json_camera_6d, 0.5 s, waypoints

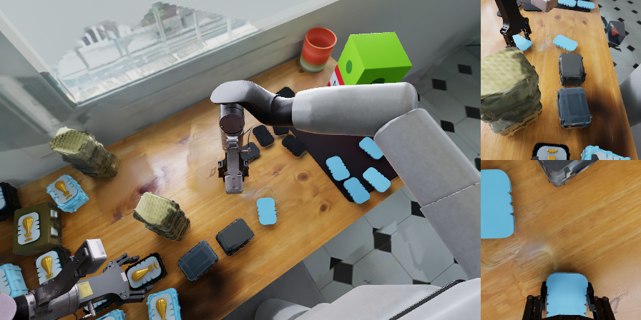R -21 52 811, 0 65 76, -100 3 -3, 49. L -228 259 596, 59 5 81, 57 68 -46, 70. Camera 772, 1 -43 -90
{"right": {"position": [-0.021, 0.052, 0.811], "rotation": [0.039, 0.762, -0.647, -0.999, 0.029, -0.027], "gripper": 0.049}, "left": {"position": [-0.228, 0.259, 0.596], "rotation": [0.568, -0.736, -0.369, 0.575, 0.675, -0.462], "gripper": 0.070}}

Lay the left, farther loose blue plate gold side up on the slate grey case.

{"right": {"position": [-0.016, 0.050, 0.767], "rotation": [-0.119, 0.630, -0.768, -0.989, -0.143, 0.036], "gripper": 0.028}, "left": {"position": [-0.203, 0.245, 0.566], "rotation": [0.375, -0.801, -0.467, 0.604, 0.593, -0.532], "gripper": 0.070}}
